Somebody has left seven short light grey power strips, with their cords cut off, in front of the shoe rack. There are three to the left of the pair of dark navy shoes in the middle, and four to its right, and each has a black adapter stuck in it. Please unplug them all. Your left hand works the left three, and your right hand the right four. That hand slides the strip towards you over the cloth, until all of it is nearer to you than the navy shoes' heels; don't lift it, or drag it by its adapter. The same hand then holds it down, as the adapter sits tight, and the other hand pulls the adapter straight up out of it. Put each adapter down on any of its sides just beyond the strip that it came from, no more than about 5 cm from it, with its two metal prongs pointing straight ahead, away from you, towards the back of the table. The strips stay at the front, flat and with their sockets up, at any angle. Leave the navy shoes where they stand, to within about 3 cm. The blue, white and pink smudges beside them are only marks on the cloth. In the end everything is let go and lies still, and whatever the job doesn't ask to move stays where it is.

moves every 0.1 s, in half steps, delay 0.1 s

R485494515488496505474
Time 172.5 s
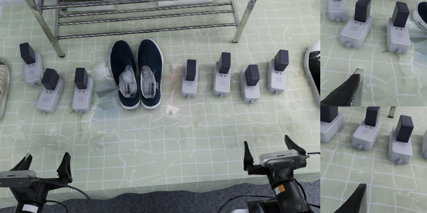C567 R575685304496537593598482512100 L429683294503534594599488501101

R468490532473490510474
R451484551467490516486
R440480563467490518500
R453484549477494515500
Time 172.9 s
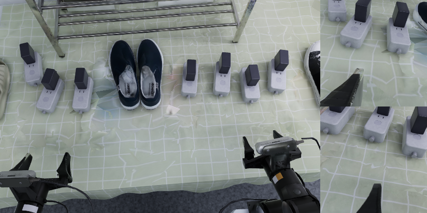C567 R570686309490552585598489519075 L429683294503534594599488501101

R451490549479498513500
R447494555477500509500
R440494561477500509500
R436496562480502507500
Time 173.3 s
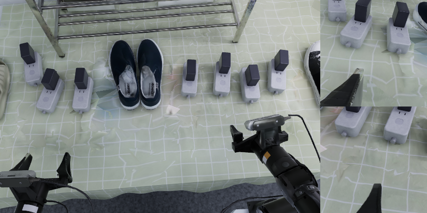C567 R561685317483564575598499522075 L429683294503534594599488501101

R434502560480502505500
R432506560478506505500
R457506542484504503500
R458512538486506501500
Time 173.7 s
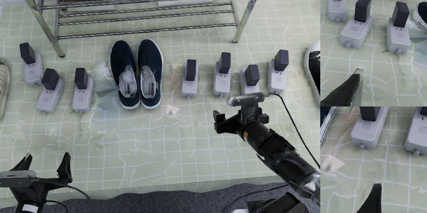C567 R550685326482572567598506520075 L429683294503534594599488501101

R449518541484508499500
R437520550482510501500
R458512538488508499500
R458516536488510497500
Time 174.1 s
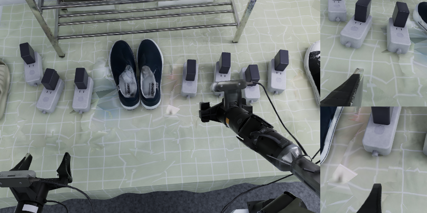C567 R542687332483577561598509516075 L429683294503534594599488501101

R451522541486512495500
R443526549486514495500
R460520534490510495500
R468520530490512495500
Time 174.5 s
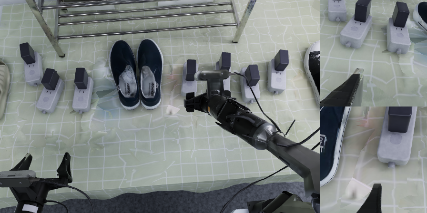C567 R534690339487581557599509510075 L429683294503534594599488501101

R472522528490514493500
R472524528490514493500
R474522525492512494500
R483516519494508494500
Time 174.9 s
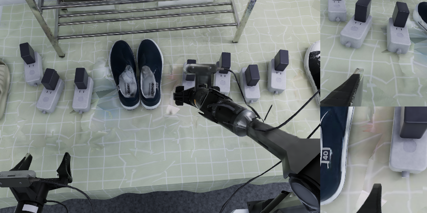C567 R527694344492585553600508502075 L429683294503534594599488501101

R491516513494510494500
R499518512494510494500
R501520510494512494500
R501518510494510492500
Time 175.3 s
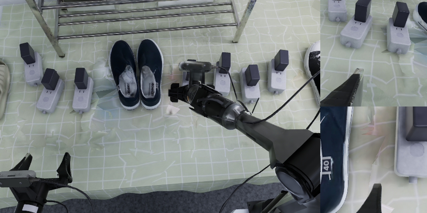C567 R525696346496586551600506498075 L429683294503534594599488501101

R501516510494510492500
R503516510496510492500
R504514508496508494500
R504508504498504494500
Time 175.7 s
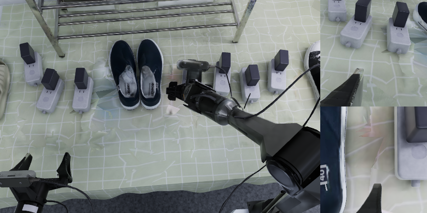C567 R525699348501588548600504491075 L429683294503534594599488501101

R504504504
R504502502
R504502502
R502502502
hold
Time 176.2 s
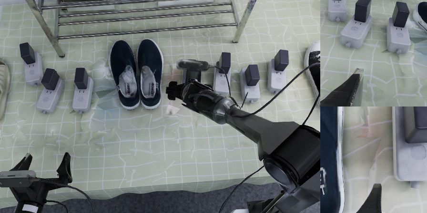C567 R525700348503588548599502490075 L429683294503534594599488501101

hold
hold
hold
hold
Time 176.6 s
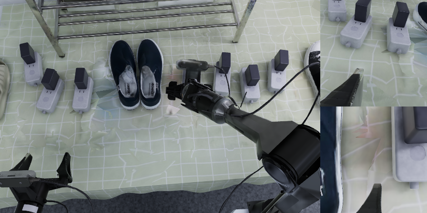C567 R525700349504588548600501490075 L429683294503534594599488501101

R503520510500500500495 L500500500500500500495
R505540520500500500495 L500500500500500500495
R506548526498500500495 L500500500500500500495
R504546528500500502495 L500500500500500500495
R504538526500500504495 L500500500500500500495
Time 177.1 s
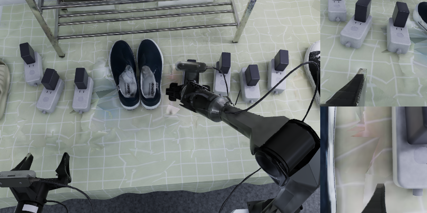C567 R525705350505588547600499490069 L429683294503534594599488501095

R503530524502500504495 L500500500500500500495
R501516518502500504495 L500500500500500500495
R499506512502500504495 L500500500500500500495
R498500508502500504495
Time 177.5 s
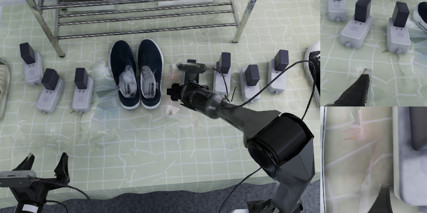C567 R526711353506589546600499490062 L429683294503534594599488501087

R498498506502500504495
R500498506502500504495
R500498506502500504495
R500500504502500502495
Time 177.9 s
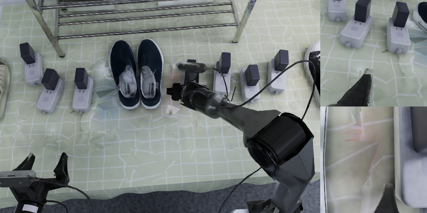C567 R526711353505589546600499491055 L429683294503534594599488501085

R500500502502500500495
R500500500500500500495 L526492508496516500500
R500500500500500500495 L551484513490530499500
R497502478500494500495 L575478519492542500500
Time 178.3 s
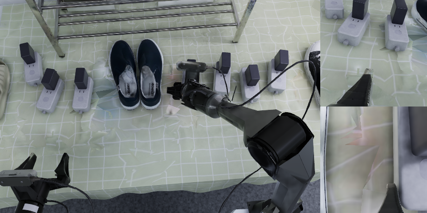C567 R526711354505588547600500490051 L431684294507537593599488497085

R495502458500488500495 L583474523496546500500
R494502432498480500508 L587482521500544500500
R491504415498476500500 L589488519502542498500
R490502429498480500500 L569488514504532496500
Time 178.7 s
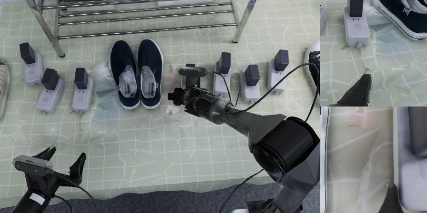C567 R526711348501588547600500497051 L444683297530542585595488473085

R490502427500478500500 L568492510504528496500
R491502419500476498500 L574498506504530498500
R491502417500476498500 L576500505504530498500
R491502417498474500500 L580500499508530498500
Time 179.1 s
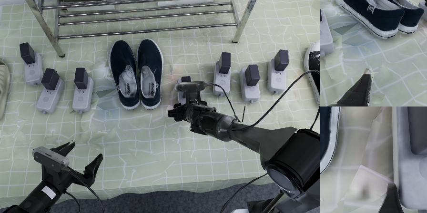C567 R525711336495588547599500510051 L456683298546542578589488455085

R491502415498474500500 L582502495508528498500
R491502415500472500500 L585506493510528499500
R489502415500470500500 L583508493510524499500
R487500417500470500500 L585510491510522499500
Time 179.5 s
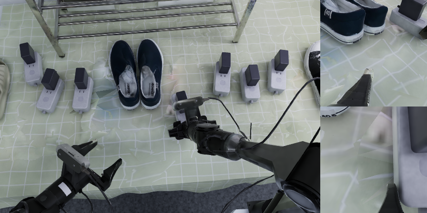C567 R523711323488588545597500525051 L470685297559540570579490439085

R487500417500470500500 L587510487510520499500
R492500441500480500500 L560500494508512496500
R489500443500478500500 L560500500510510495500
R486500439500474500500 L570510498510510497500
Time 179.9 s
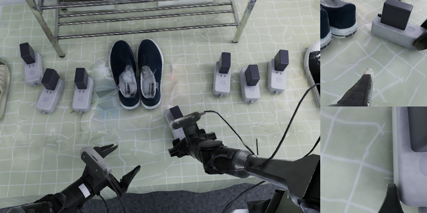C567 R521711312481588543592500539051 L482689295566540564572493431085

R482500429500470500500 L584512497512512495500
R478502425500466500500 L584520509512508497500
R478502427500466500500 L575518521512504495500
R485500445500476500500 L553512519508502494500
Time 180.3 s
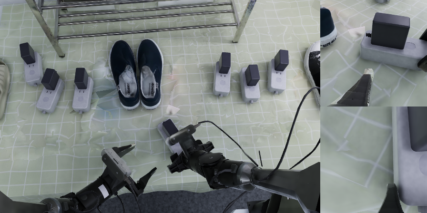C567 R518711301475588540585500553051 L493694295568538562568499427085

R491502453500480500500 L541510520506502494500
R492500459500482500500 L535510524504500496500
R494500468500486500500 L529508522
R497500478500490500500 L525506520
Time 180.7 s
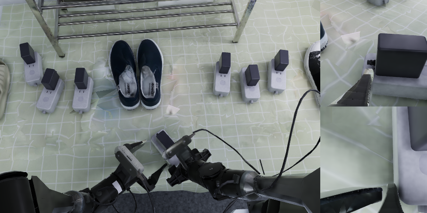C567 R516711294470588537578500562051 L500697299569536563567500426085

R501500488 L523506517504500494500
R500500492 L521504517504500494500
R500500492 L519500513504500494500
R500500492 L517500511
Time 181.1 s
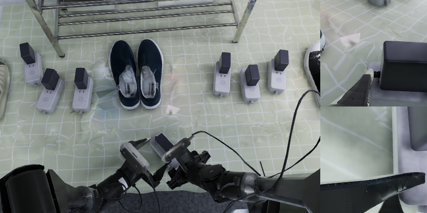C567 R516711293469588536577500564051 L503699301569535564568501427085

R500500494 L517500511
L517502511
L517502511
L513500509
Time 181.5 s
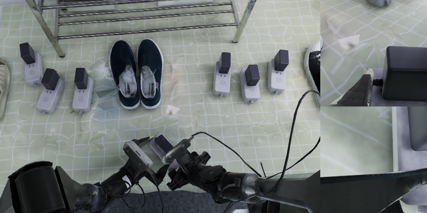C567 R516711292469588536576501565051 L505701303569534564568501427085

L510496507
L506494504
L506494502
L506492502
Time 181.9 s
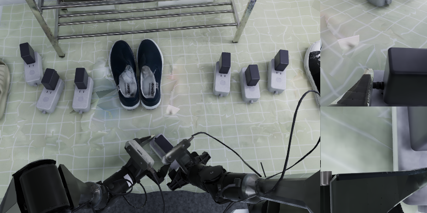C567 R516711292469588536576501565051 L505701304569534564568501427085

L506492500
L506494500
L504496500
hold
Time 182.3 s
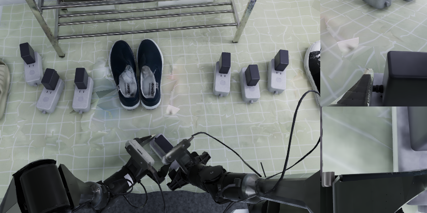C567 R516711292469588536576501565051 L506701304569533564568500427085

hold
hold
hold
R500500500500500498490 L494504500500500498460
L490506499500500498460
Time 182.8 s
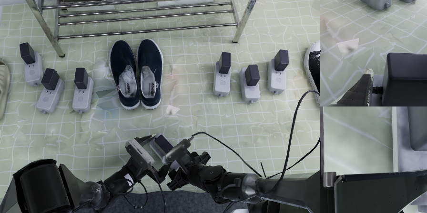C567 R516711292469588536576500565050 L506701304569533564568500427078

R502502500 L492506500500502500460
R502502502 L492506498502502500460
L494502496502502500460
L494496494502500500460
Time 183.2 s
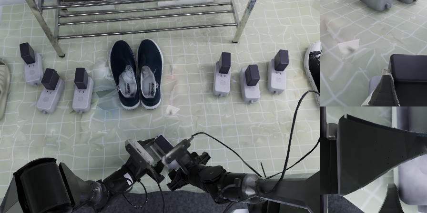C567 R516711292469588535576501565050 L506701305570532564568499427056

L494490494
L492486498
L492484496
L494480496
L496474496
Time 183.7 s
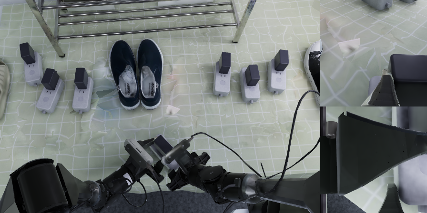C567 R515711292468588535576501565050 L505700304569533564568499427056

R502504502 L496470498
R504504502 L498472498
R506504502 L500478498
L498490496
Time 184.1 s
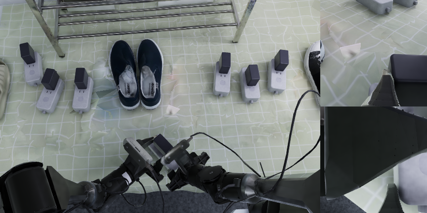C567 R515711292468588535575501566050 L505697304569532564568499427056

L498492496
L498492496
L498494496
L496498498
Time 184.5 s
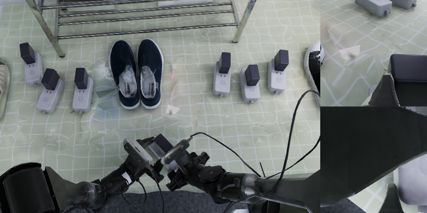C567 R515711292468588535575501566050 L505696304570531564568499427056

L496500498
hold
hold
hold
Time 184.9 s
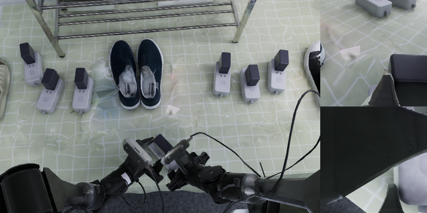C567 R515711292468588535575501566050 L505696304570532564568500427056

hold
L500496500
L500492500
L500488500
L500486500
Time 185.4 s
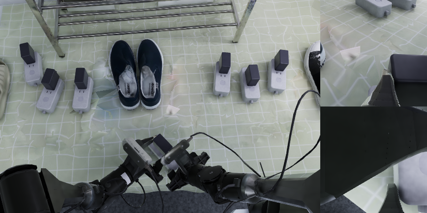C567 R515711292468588535575501566050 L505696304570532564568500427056

L500490502
L502494502
hold
hold
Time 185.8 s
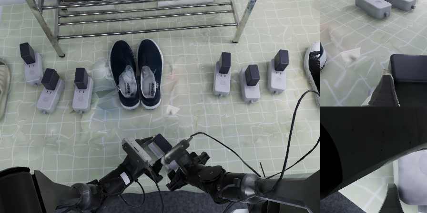C567 R515711292468588535575501566050 L505694304570532564568500427056

L502498502
L502498502
L502496502
L502496502
L502498502
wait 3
R500498498500500500525 L490484491500500500505
R500496498500500502525 L481470483
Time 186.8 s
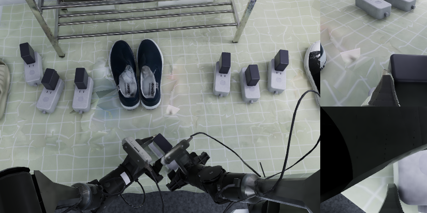C567 R515711292468588535575501566050 L505694304570532564568500427056

R503476490500502502515 L465480476503506514500
R501452480 L456498473506512526500
R511430483500506506500 L465510480512518537500
R517414491500510508500 L477518489514520541500
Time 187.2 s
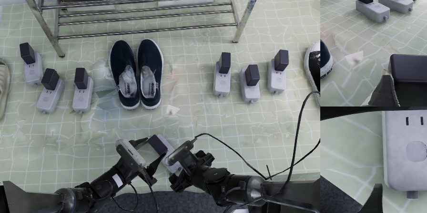C567 R520709291472589536577498564073 L500689301570534563566506425056

R508428496499508510500 L488516493510516533500
R511444523500514508500 L494512498510516531500
R513454547502518508500 L500506502512518531500
R511456553504518508500 L502504502510518529500
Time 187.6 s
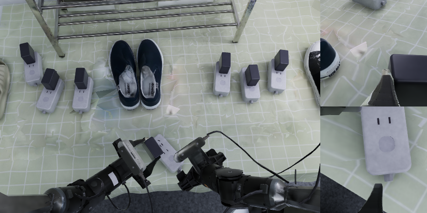C567 R525701292476589538582497557073 L498691300568542560556522420056

R512460563506520508500 L502504502512520529500
R516464571508522506500 L502506504512520531500
R512466567508520508500 L502506504512518527500
R514470571508520508500 L504504506512520529500
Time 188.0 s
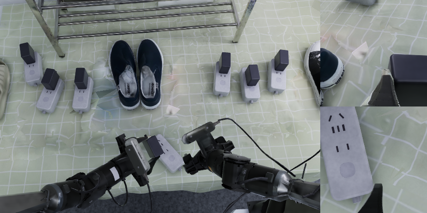C567 R531698302483589543589495546073 L498691301567549556544535417056

R515474577508522506500 L504504506512520531500
R510476573508518506500 L504502506510518529500
R507476577508518508500 L502504506512520529500
R509476583510518509500 L500506508512522531500
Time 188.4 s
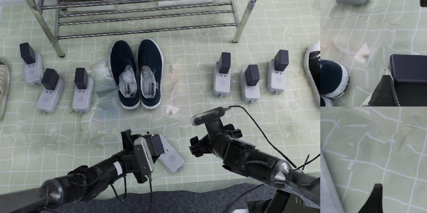C567 R537697311490589545594493534073 L500691303565555553530545416056

R507478577509516511500 L500506508510520527500
R509478579509516511500 L502506508510520529500
R513478587511518511500 L501506510510520531500
R509480581511516509500 L499508510510518529500
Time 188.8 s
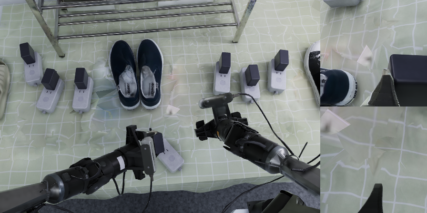C567 R543696322497588547598492520073 L500690304563561549513554417056

R511482583511518511500 L497512510508520531500
R515482589511518511500 L497516510508522533500
R511482583511516511500 L498516508508520531500
R513486585511518511500 L497516510508522533500
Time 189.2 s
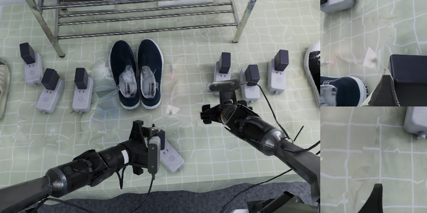C567 R549697333503588548599492508073 L501690306559566546495560420056

R517492589511522513500 L495518512510524537500
R509490577511518511500 L495516510506520530500
R498500564509518513500 L493516512506522532500
R493510556507520514500 L493516514508526535500
